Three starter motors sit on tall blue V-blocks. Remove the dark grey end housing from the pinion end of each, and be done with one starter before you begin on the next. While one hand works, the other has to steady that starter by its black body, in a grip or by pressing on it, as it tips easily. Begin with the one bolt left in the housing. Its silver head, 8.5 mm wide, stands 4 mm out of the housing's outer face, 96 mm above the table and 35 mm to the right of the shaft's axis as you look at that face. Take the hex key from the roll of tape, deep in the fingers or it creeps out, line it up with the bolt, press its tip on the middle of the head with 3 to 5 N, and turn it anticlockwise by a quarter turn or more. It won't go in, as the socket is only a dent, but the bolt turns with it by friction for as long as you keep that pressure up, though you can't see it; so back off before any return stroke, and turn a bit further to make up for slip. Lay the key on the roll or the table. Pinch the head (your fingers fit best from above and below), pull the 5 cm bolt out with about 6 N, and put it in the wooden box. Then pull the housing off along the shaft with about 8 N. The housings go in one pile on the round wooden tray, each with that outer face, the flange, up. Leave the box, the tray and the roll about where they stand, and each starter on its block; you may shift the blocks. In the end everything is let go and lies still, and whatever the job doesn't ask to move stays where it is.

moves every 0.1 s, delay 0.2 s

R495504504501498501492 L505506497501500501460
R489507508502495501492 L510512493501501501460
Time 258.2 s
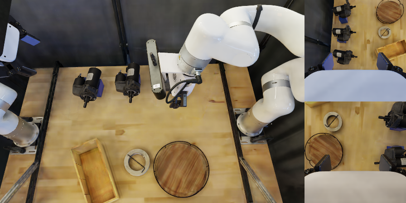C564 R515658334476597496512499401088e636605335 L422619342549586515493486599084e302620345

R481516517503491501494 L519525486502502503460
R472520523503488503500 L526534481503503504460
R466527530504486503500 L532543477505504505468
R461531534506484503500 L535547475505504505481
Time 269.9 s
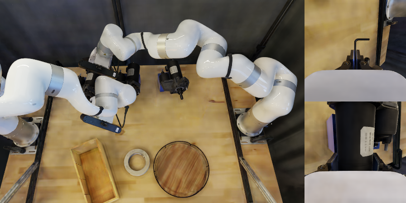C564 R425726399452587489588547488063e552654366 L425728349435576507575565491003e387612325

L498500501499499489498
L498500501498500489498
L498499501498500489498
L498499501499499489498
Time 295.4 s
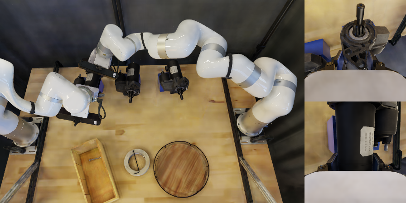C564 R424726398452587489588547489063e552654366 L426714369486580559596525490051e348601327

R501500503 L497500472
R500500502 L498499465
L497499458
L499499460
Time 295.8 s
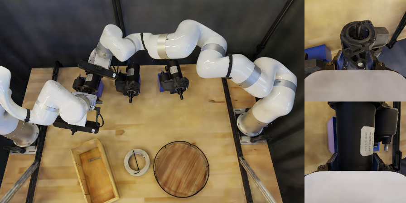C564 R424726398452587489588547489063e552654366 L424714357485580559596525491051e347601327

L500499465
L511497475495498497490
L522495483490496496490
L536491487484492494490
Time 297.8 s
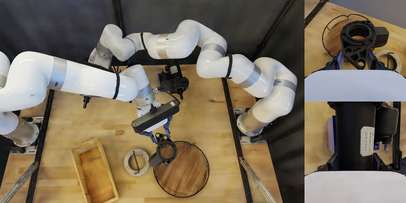C564 R424726399452587489588547489063e552654366 L514710307538569439587497550051e396619329

L533533471491497498490
L525523480493497498490
L517516486495498499490
L509506493
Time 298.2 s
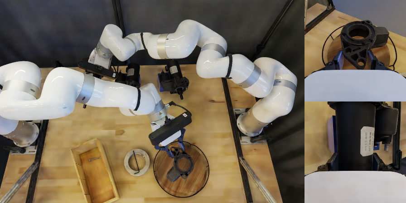C564 R424726399452587489588547489063e552654366 L528723296544559433583500555051e408631329

L503501497
L501498498
L501498498
L500499499
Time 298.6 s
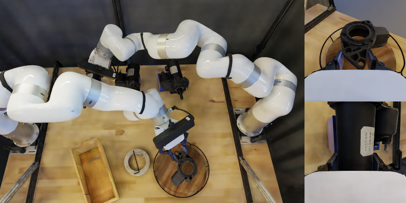C564 R424726399452587489588547489063e552654366 L530725295545558432583501556051e411635329

L500499499
hold
L500508499500501499490
L500517498
L499521498
L498519498
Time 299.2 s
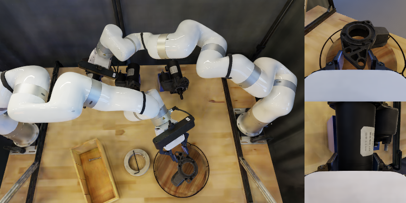C564 R424726399452587489588547489063e552654366 L530727295545557432583500555051e412636330

L499515499
L500515500
R500500500500500500519 L500509500499500500524
R500500500500500500519 L500503500499500500524
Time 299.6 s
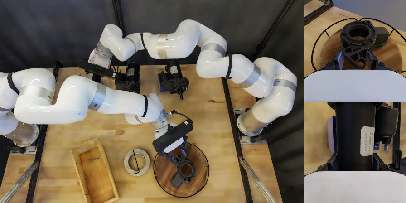C564 R424726399452587489588547489063e552654366 L530735294545557431583500555052e414640330

R500500500500500500517 L500500500500500500521
R499500496500499500505 L499501500500500500506
R499500496
R500500498 L499502500
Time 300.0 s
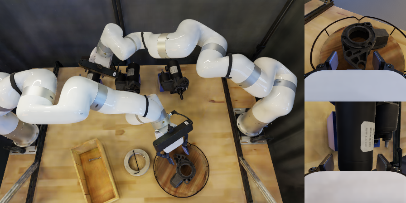C564 R425726400452587489588547489081e552654366 L530734294546556431583500555073e414641330

hold
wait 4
R504493501 L496494506
R508486502 L492488513
R515474504 L483479522505501502460
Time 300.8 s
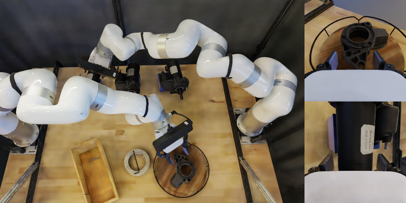C564 R425726399452587489588547489081e554652366 L529735294545557431584501555073e413638330

R521467505499500499500 L473474526510502504460
R533466507497498496500 L463471525519505508460
R542468509495497493500 L455474524527506512472
R550476511493497491500 L457480522530507511484
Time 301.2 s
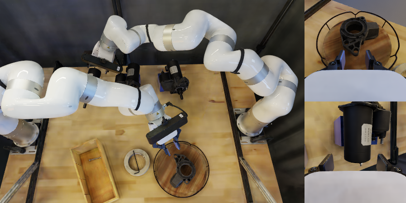C564 R437713402457589485590542490081e561640367 L515726305533575443587499550028e404626327

R553481511493496490500 L460488524530507512493
R555495511493495489500 L464501523530506513500
R554505511492495489500 L469508521530507512500
R547514509493496490500 L473513518527506512500
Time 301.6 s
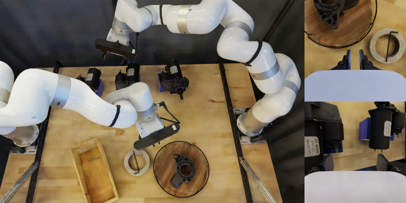C564 R458707406471592474596528492081e568632370 L499723312514596477591496540017e395618318

R539516509495497492500 L478514516524505511500
R528513505496498494500 L485511511517504508500
R519509504497499496500 L491507507511502505500
R508504502 L496503505506501502500
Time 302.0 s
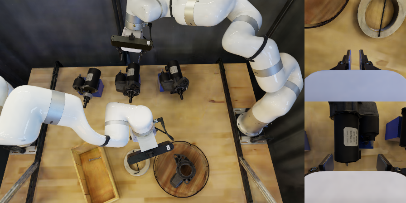C564 R475713409484592465599515495081e572631374 L489729317497599511595500531017e394619310

R502503501
hold
hold
hold
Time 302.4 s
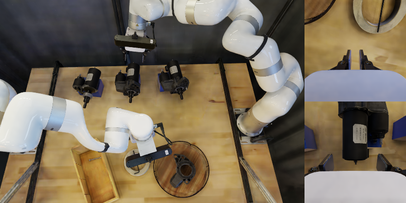C564 R477714410485592464599514495081e572631375 L488730318495599516595500530017e395620308

R499507498 L498501492
R498514495 L496503484
R498523490 L493505471
R497528487 L491506463
R498525488 L490508458500500500500
R499519490 L490508459
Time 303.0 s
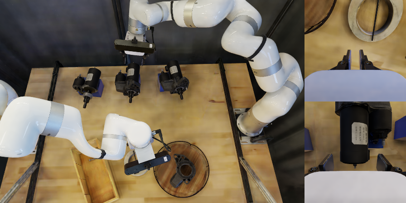C564 R475722407485592464599514495081e571632375 L486732307495599516595499531017e394620305

R499510495 L491513467
R500503498 L493516475
L495521487
L497524493
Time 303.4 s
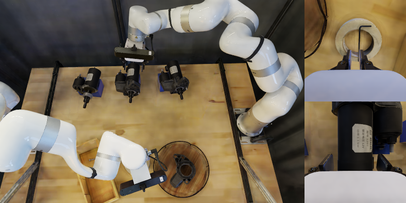C564 R475727405486592464599513496081e570633374 L482736293496599516595499532017e393622301

L498523498
L498521500
R500500500500500501460 L499512500500500501483
R500500500500500501460 L498504500500500501483
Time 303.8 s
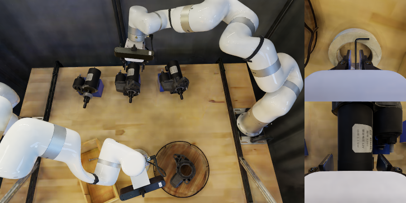C564 R475727405486592464599513496081e570633374 L482745291496599516595499531017e396625299

R501500499500500500460 L501500500500500500492
R500500500500500500460
R500500500500500500460
R500500500500500500460
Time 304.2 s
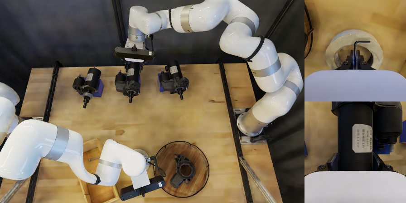C564 R475727405485592463599514495063e570633374 L482746291495599516595500531003e397626299

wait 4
L500491500
L500481500
L502476510498497503497
L502476521496495506497
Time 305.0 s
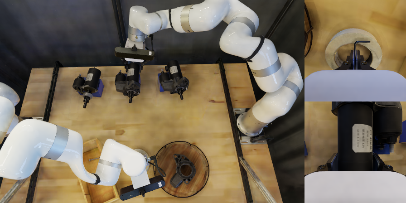C564 R475727405485592463599514495063e570633375 L481743292494598517595501531003e397625301

L504479540494491510497
L503483550492488514498
L506485559491486516498
L505485558491486516498
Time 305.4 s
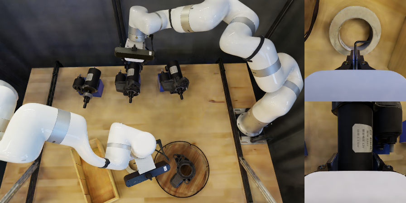C564 R475727405485592463599514495063e570633375 L480734308476597506588520542003e401626309

L507487551492488514498
L507490543493491512498
L507495529496494508498
L506497520498496504498
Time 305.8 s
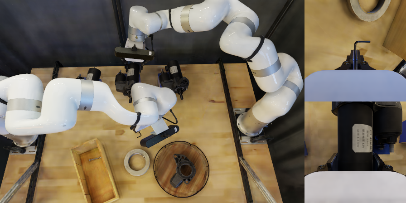C564 R475727405485592463599514495063e570633375 L480728330453587487571546553003e411636322

L503499507
L502501502
L501500498
hold
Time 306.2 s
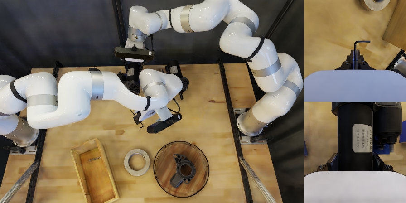C564 R475727405485592463599514495063e570633375 L482728335451585483568550554003e416643328

hold
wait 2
L499500503499505501509
L499500507499509501500
L499501513500517502500
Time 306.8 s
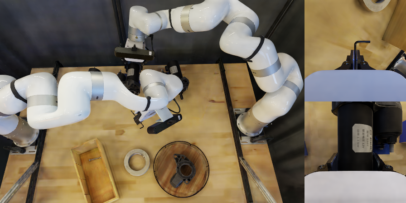C564 R475727405485592463599514495063e570633375 L482727336450585484569550551003e416644328

L497501518499524503500
L498502519498527503500
L497501521499530504500
L498501519499526503500
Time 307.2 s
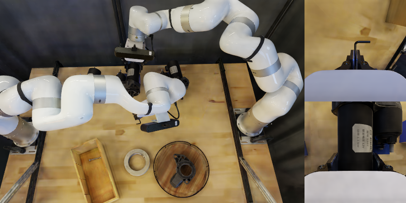C564 R475727405485592463599514495063e570633375 L480728344444583501580554525003e418648327

L498501517499521503500
L498499517500511502500
L499499514500503500500
L500499512
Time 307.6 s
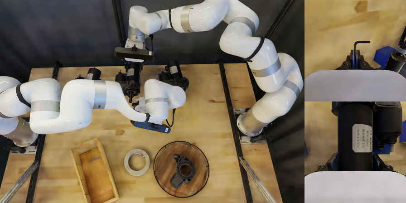C564 R475727405485592463599514495063e570633375 L479728352444581519582558498003e417647325

L499499507
L500500505
L500500505
L500499505
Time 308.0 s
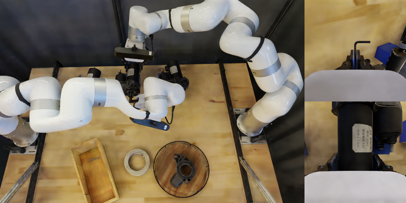C564 R475727405485592463599514495063e570633375 L479728354444581519582557497003e417647326

L501500504
L501500503
L500500503
L500499503
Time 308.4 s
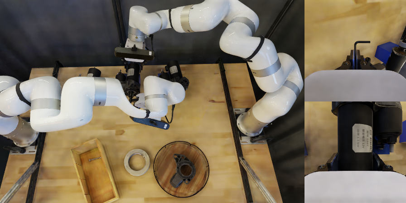C564 R475727405485592463599514495063e570633375 L479728355444581519582557497003e417647327

L500499503
L500499503
L500500503
L500500502
L500499502
L499499503
L500500502
L500500502
L500500502
L499500502
L499500502
L500499502
L500499502
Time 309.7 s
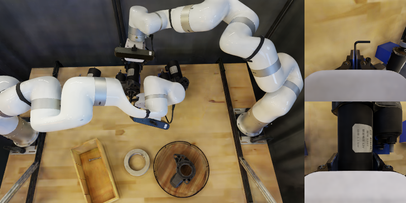C564 R475727405485592463599514495063e570633375 L479728355444581519582557497004e417647327

L500500502
L500500502
L498499502500500498490
L496498503500500496497
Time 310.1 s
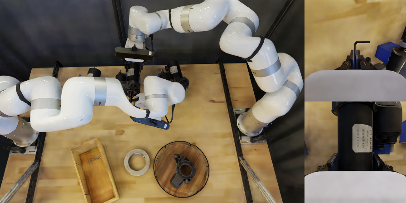C564 R475727405485592463599514495063e570633375 L479728355444581519582557497004e417645326

L495497503500499493497
L496499502500499490497
L495498502500500490497
L495498502500499490497
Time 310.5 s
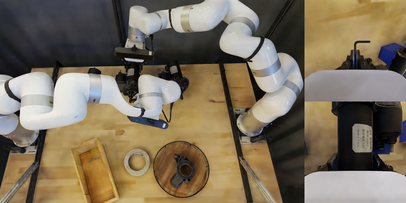C564 R475727405485592464599514495063e570633375 L479729355454587519588547497003e412637326

L497499502499499490497
L497499503499500490497
L497500503500500490497
L497500502500499490497
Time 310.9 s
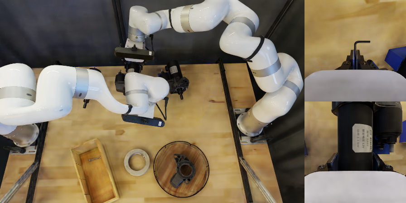C564 R475727405485592464599514495063e570633375 L480729355469593518595532496003e404626325

L497499502500499490498
L497499503499499490498
L497500503499499490498
L497500502500499490498
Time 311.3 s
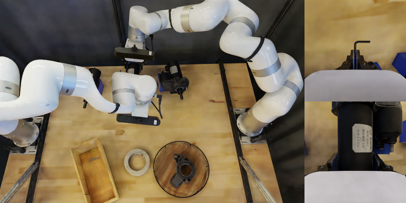C564 R475727405485592464599514495063e570633375 L480729355485597517599516496003e396619325

L497500502500499490498
L497500503499500490498
L497500503499500490498
L497501503500499490498
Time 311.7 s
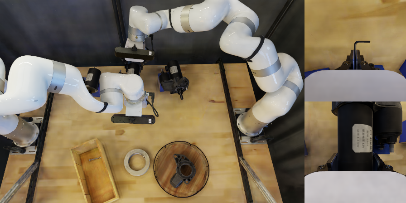C564 R475727405485592464599514495063e570633375 L481729355502599517600499496003e390614326

L497501503500499490498
L497501502499499491498
L497501502499499491498
L498501503500499490498
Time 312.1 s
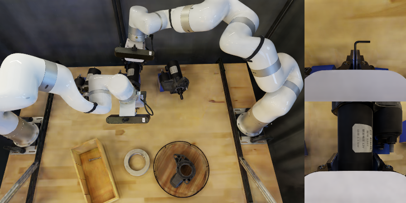C564 R475727405485592464599514495063e570633375 L481729355517597516598483496003e385610326

L498501503499499490498
L497501503499499490498
L498501502500499490498
L499501502500499490498
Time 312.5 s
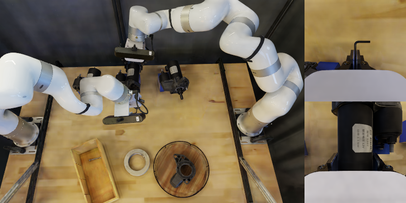C564 R475727405485592464599514495063e570633375 L482729355533593515594467496003e382609327

L499500503499499492498
L500499502499500495498
L501498502
L500498502
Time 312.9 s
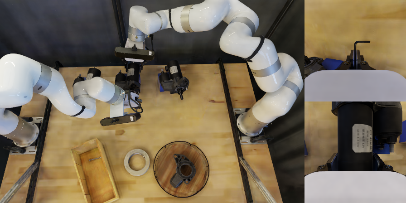C564 R475727405485592464599514495063e570633375 L483729355544588515590456497003e381609328

L500498499
L500499495
L499500497501499506498
L498501499501500512498
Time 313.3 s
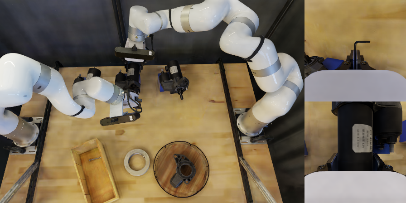C564 R475727405485592464599514495063e570633375 L483728355545588515589455497003e381609328

L502496504501500518498
L501497502501500525498
L506494499502501525498
L506495499502501525498
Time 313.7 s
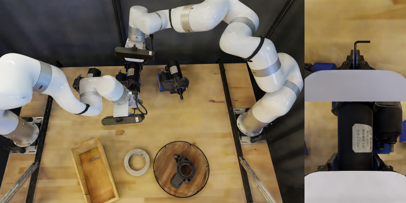C564 R475727405485592464599514495063e570633375 L479730355515598516599485498003e385611326

L507496498501501526498
L507498498501501526498
L507499499502501525498
L506500498502501526498
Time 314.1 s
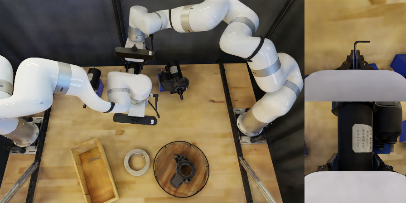C564 R475727405485592464599514495063e570633375 L477728355473595517596528497003e400623325

L508502498501500520498
L508505499501501513497
L506502501500501506497
L506503501
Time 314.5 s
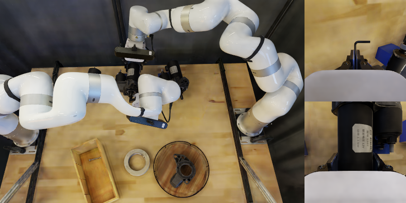C564 R475727405485592464599514495063e570633375 L478727355444581519582557498003e415641326

L502501502
L500500503
L498500502500500498497
L496499502500500496497
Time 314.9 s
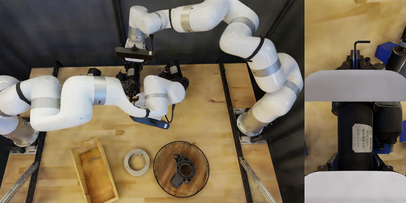C564 R475727405485592464599514495063e570633375 L479728355444581518582557497003e416645327

L495498502500500493497
L496499502500499490498
L495498502500499490498
L496499502500499490498
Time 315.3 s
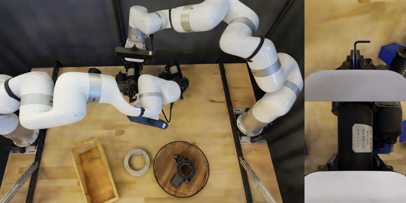C564 R475727405485592464599514495063e570633375 L479729355454587518588547497003e412637326

L497499502500499490498
L497499502499500490498
L497499502499500490498
L496499502500499490498
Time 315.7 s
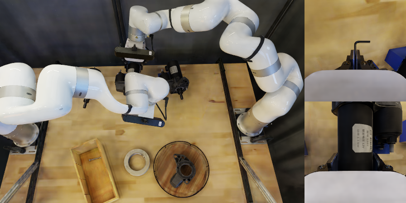C564 R475727405485592464599514495063e570633375 L480729355469593518595532496003e404626326

L497500502500499490498
L497500502499499490498
L497500502499499490498
L497500502500500490498
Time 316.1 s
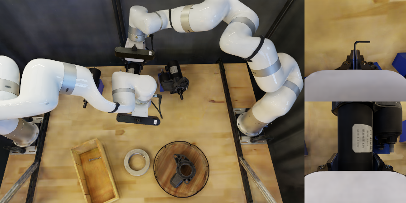C564 R475727405485592464599514495063e570633375 L480729355485597517599516496003e396619326

L497500502500500490498
L497500502499499491498
L497500502499499491498
L498500502500499490498
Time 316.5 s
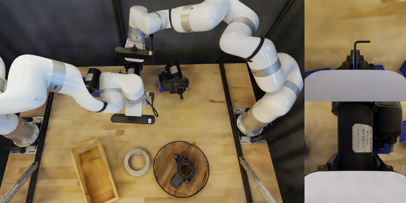C564 R475727405485592464599514495063e570633375 L481729355501599517600500496003e390614326

L497501502500499490498
L497501502499499490498
L498501502499499490498
L498501502500500490498
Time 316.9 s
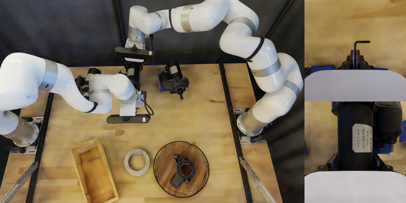C564 R475727405485592464599514495063e570633375 L482729355519597516598481497003e384610327

L497501502500500490498
L497501502499499490498
L498501502499499490498
L499501502499499490498
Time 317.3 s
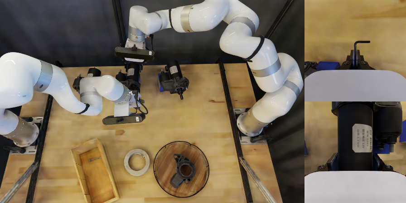C564 R475727405485592464599514495063e570633375 L482729355535592515594465497003e382609328

L500500502499499493498
L500499502500500495498
L500499502500500497498
L500499502
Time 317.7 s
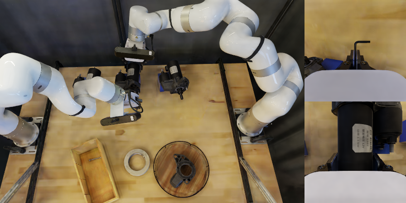C564 R475727405485592464599514495063e570633375 L483729355544588515589456497003e381609329

L501498502
L500499502
L500499502
L500499502
